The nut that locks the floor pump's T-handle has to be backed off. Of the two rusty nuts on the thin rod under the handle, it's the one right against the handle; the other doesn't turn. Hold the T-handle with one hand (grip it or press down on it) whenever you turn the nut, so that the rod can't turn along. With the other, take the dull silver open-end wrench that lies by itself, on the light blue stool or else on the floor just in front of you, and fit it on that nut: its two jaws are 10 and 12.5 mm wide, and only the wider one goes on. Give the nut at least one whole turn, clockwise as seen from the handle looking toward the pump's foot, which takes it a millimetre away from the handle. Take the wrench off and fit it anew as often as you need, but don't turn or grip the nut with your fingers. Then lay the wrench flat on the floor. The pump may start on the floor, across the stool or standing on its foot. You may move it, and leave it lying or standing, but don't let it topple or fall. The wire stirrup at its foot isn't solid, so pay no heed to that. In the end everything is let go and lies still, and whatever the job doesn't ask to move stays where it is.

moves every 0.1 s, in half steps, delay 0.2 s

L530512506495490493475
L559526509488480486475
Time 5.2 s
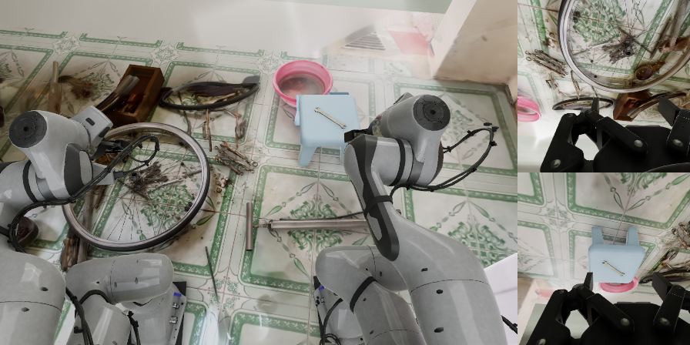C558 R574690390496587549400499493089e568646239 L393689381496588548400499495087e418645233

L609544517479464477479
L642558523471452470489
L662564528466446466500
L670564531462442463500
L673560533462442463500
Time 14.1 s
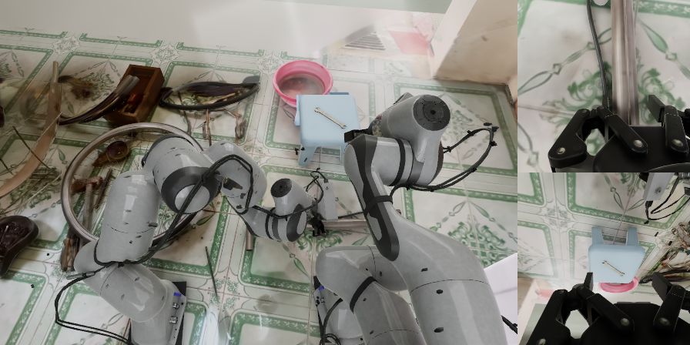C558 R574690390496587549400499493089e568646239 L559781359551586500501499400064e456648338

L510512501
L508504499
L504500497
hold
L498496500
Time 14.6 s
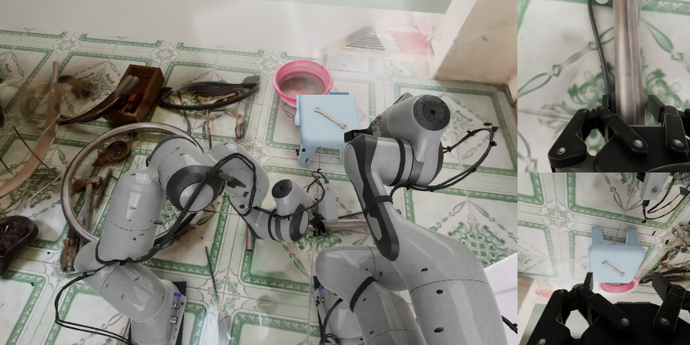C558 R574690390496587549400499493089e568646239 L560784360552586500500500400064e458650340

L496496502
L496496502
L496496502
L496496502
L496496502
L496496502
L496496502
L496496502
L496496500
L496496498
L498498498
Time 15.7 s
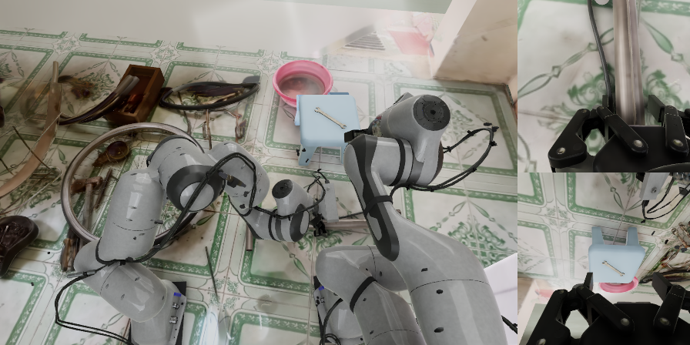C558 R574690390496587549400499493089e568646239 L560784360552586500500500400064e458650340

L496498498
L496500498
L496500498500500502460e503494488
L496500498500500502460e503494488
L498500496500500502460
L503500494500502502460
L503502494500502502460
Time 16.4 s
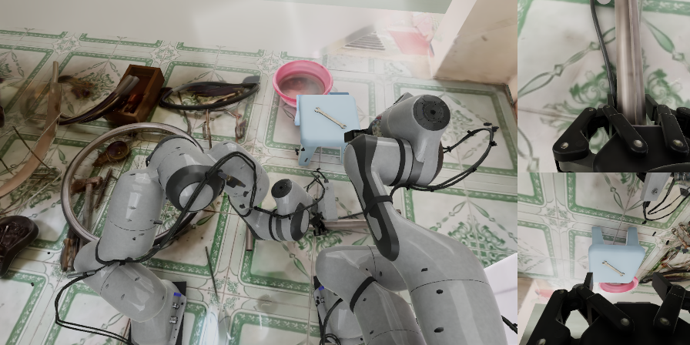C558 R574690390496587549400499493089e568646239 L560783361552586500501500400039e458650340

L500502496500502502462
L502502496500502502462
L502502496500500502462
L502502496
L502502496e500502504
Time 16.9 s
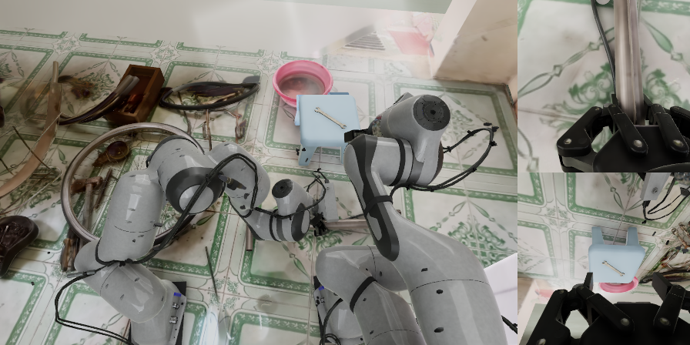C558 R574690390496587549400499493089e568646239 L560783360551586500501500400038e458649339

Le497504508
hold
hold
hold
hold
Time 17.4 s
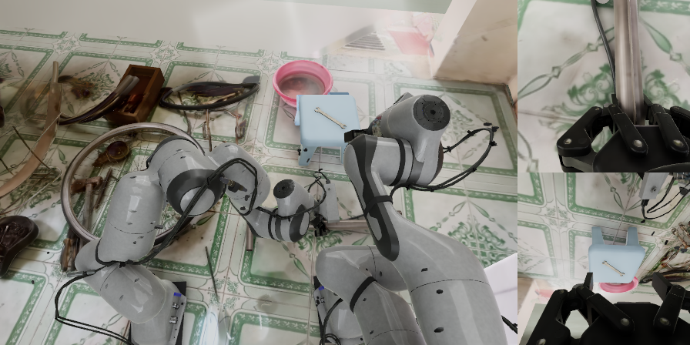C558 R574690390496587549400499493089e568646239 L560783360550586500500500400038e458649338

hold
hold
hold
L498498502
L498496502
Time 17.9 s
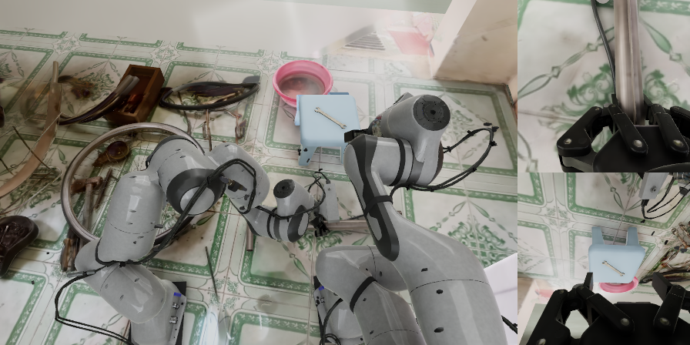C558 R574690390496587549400499493089e568646239 L560783360550586500500500400038e458649338

L498484502
L498472502
L498456502
L498442502
L500442504
L501442506
L505444513
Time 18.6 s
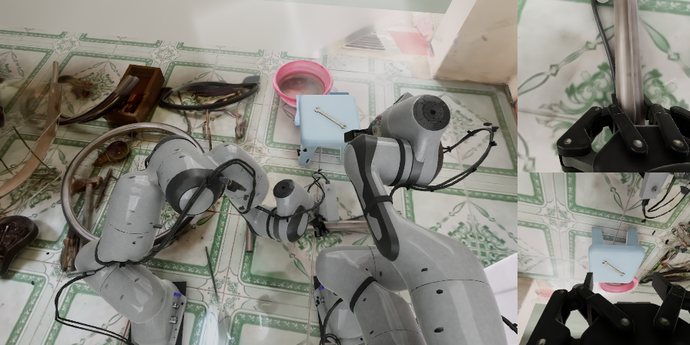C558 R574690390496587549400499493089e568646239 L559783358549587498500498400038e458648338

L508446517504500497490
L510446517505500495490
L512446520505500495490
L512448518505500495490e491474475
L512456514505500495490e493478477
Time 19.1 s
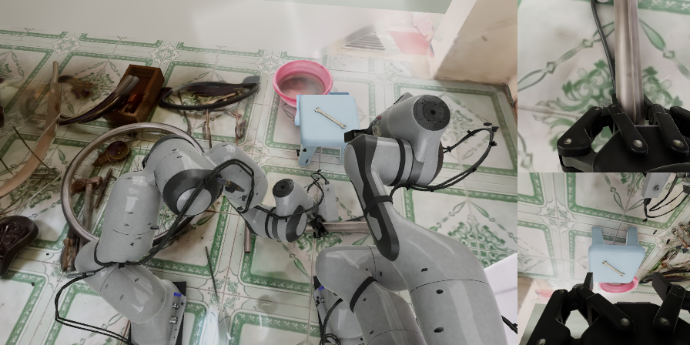C558 R574690390496587549400499493089e568646239 L558781359549587498501498400038e456646336

L513468508504502497490
L514484500
L511500495
L504510498
L501514506
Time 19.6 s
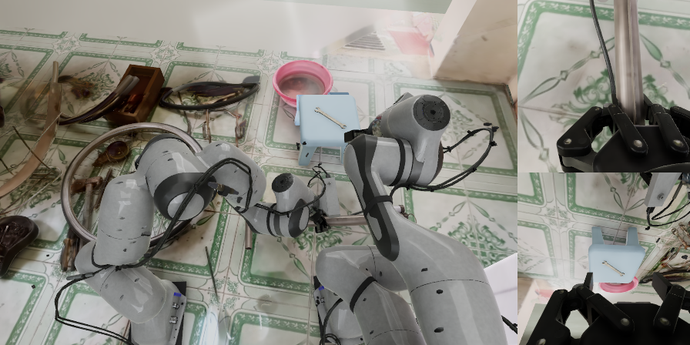C558 R574690390496587549400499493089e568646239 L560774359551586500500499400038e455643333

L501512510
L503510510
L505508507
L508506503
L510504499
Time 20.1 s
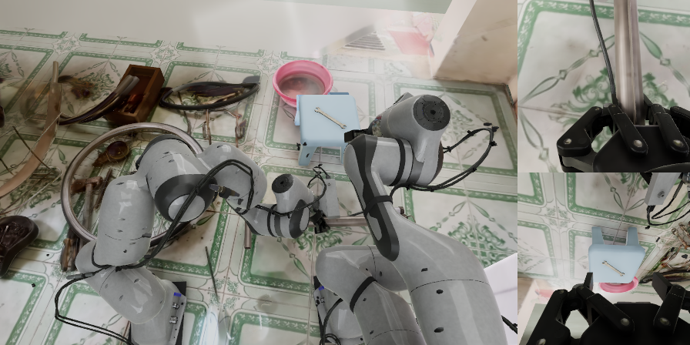C558 R574690390496587549400499493089e568646239 L559775360550586500500500400038e456643333

L508504499
L504502498
hold
hold
hold
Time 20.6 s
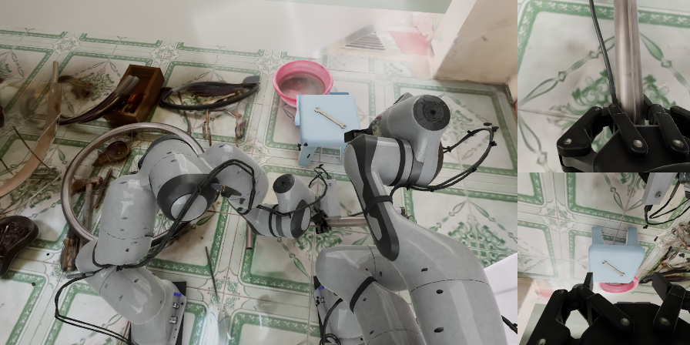C558 R574690390496587549400499493089e568646239 L560776360551586499500499400038e456643332

hold
L498478504
L497458506
L484428528507508505490
L470402547515514508490
L455392571523522513490
L441394586526524517490
L430408594528526519490
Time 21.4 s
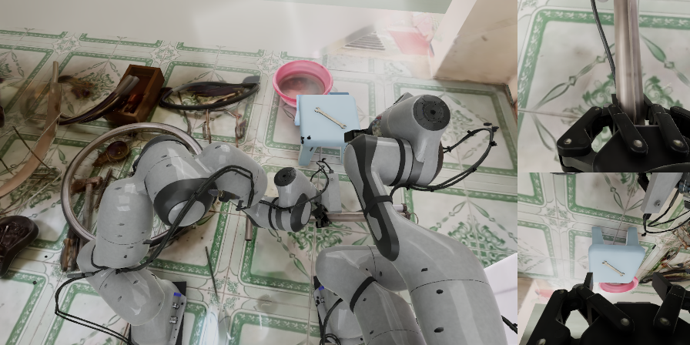C558 R574690390496587549400499493089e568646239 L559766369549587503491508401038e453638328

L422424595530526522490
L422434593529526524490
L424440592531528524490
L432442576531530524490
L438442563533532524490
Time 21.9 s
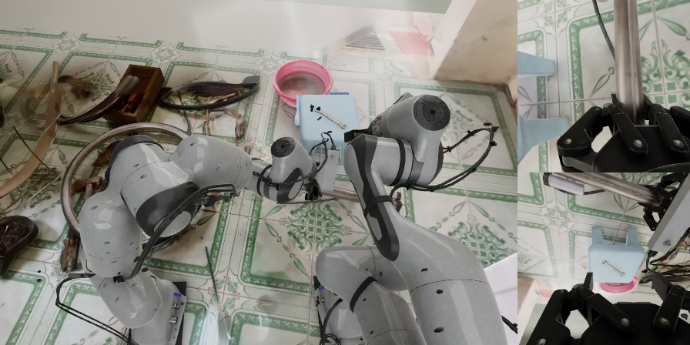C558 R574690390496587549400499493089e568646239 L549751388540591513471526408038e447632321

L444444544533534524490
L448446532535536526490
L449446520535536526490
L448448512535536526490
L445450503535534524490
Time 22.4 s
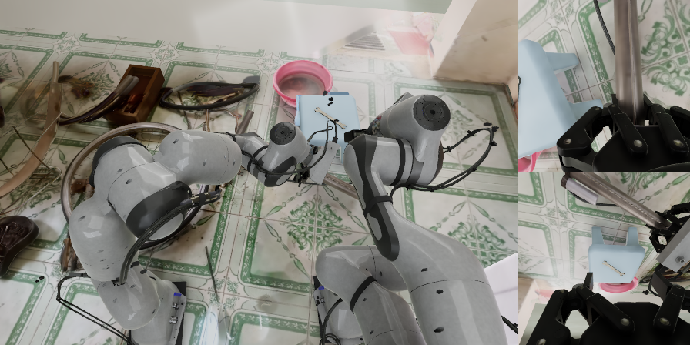C558 R574690390496587549400499493089e568646239 L543742398532591525450539423038e443629318

L444452499535532524490
L442454495535532524490
L443454491536530522490
L445452489536530522490
L445452487536530522490
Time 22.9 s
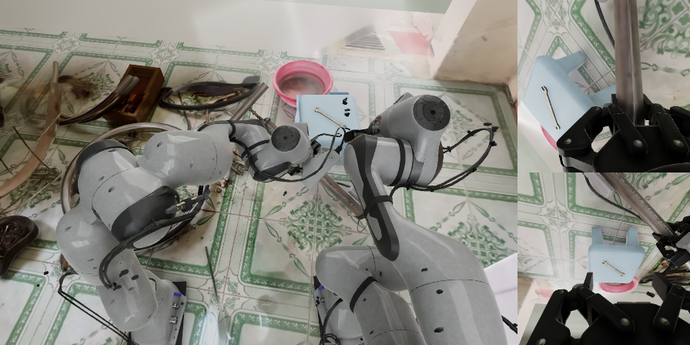C558 R574690390496587549400499493089e568646239 L538734399527588539427545449038e438625314

L447450486536530520490
L447450488536530520490
L447450488536530520490
L449450488536530520490
L449448490538530521490
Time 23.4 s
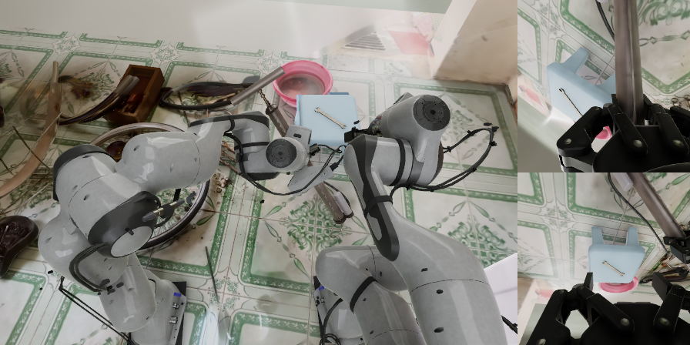C558 R574690390496587549400499493089e568646239 L534725398526581553413543478038e431622309

L451448490538530521490
L449448492538530521490
L448446494538530521490
L448446496538530519490
L448446498540530519490
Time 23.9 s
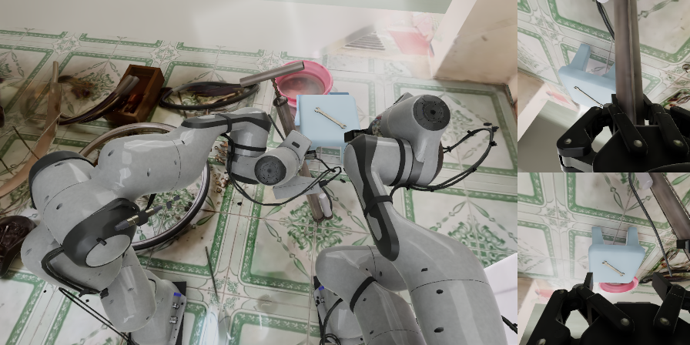C558 R574690390496587549400499493089e568646239 L530717396530571563406533508038e424620304

L448448498540530519490
L450450494540532519490
L455454492538532519490
L457458491538534517490
L461478491533528514490
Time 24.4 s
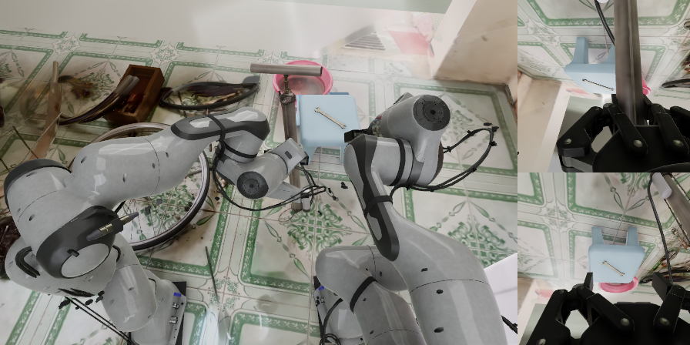C558 R574690390496587549400499493089e568646239 L524710396536560572407514535038e417619300

L465496492529524512490
L472508495519514506490
L478512495512508501490
L484504500506502499490
L487496505
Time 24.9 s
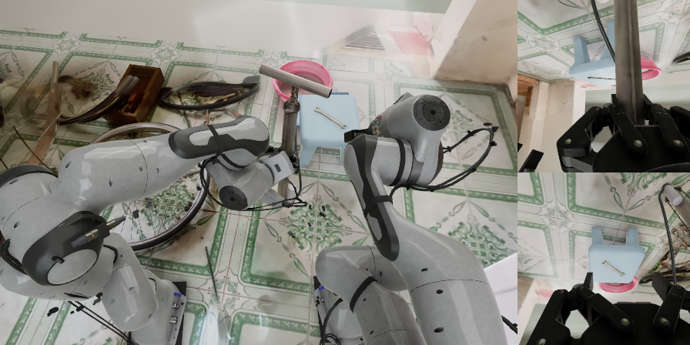C558 R574690390496587549400499493089e568646239 L521710395542552574413500550038e414619298

L489490507
L491490507504500497490
L491490507504500497490
L491490507
L491488507
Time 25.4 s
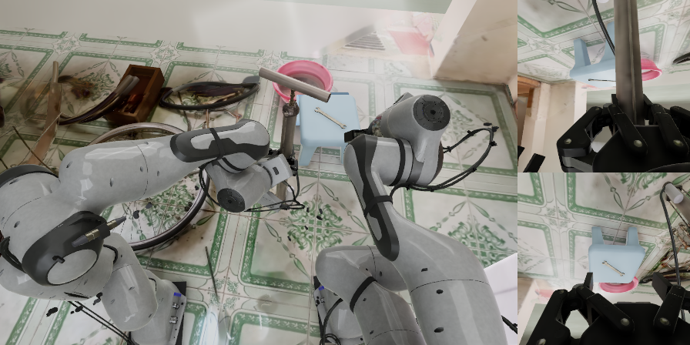C558 R574690390496587549400499493089e568646239 L520711394543552574413500550038e414619298

L491488507
L494488503
L496490502
L498494498
hold
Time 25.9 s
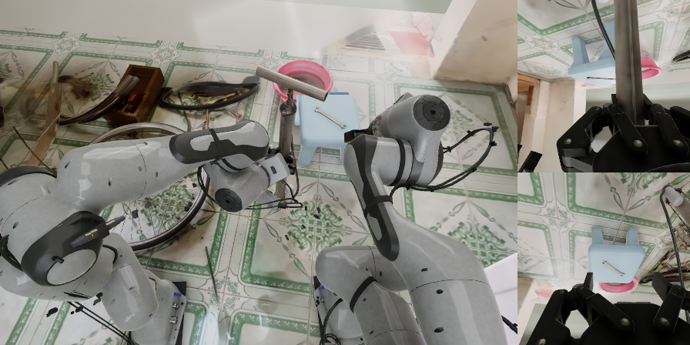C558 R574690390496587549400499493089e568646239 L519710396543550575413500550038e414619297

L500502496
L500506496
L500506496
L500504498
hold
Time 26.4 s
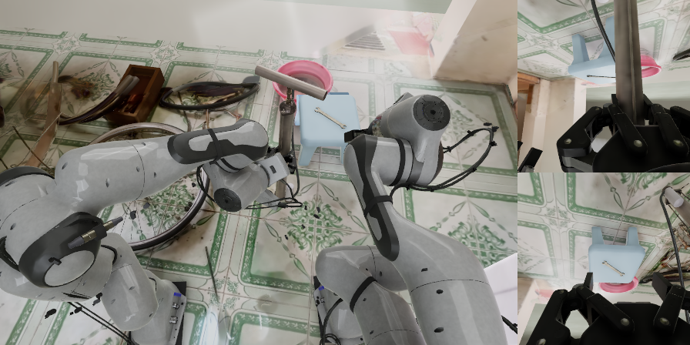C558 R574690390496587549400499493089e568646239 L519709395543550575413500550038e413619297

hold
hold
hold
hold
hold
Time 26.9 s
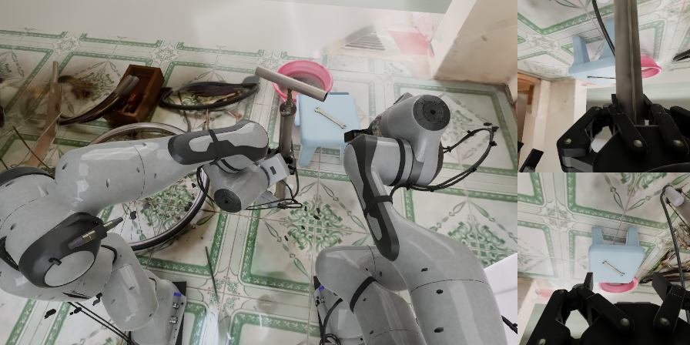C558 R574690390496587549400499493089e568646239 L519710395543550575413500550038e413619297

hold
hold
hold
hold
hold
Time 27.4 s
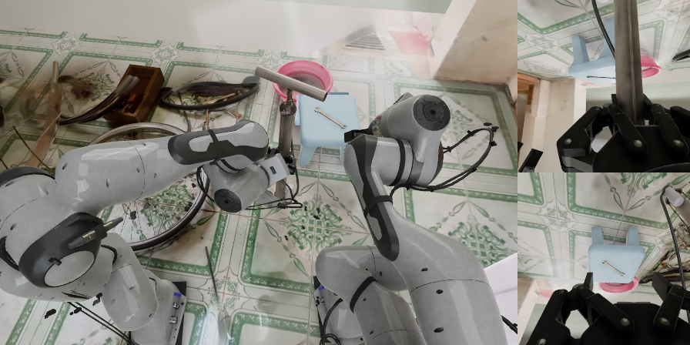C558 R574690390496587549400499493089e568646239 L519710395543550575413500550038e413619297

hold
hold
hold
hold
hold
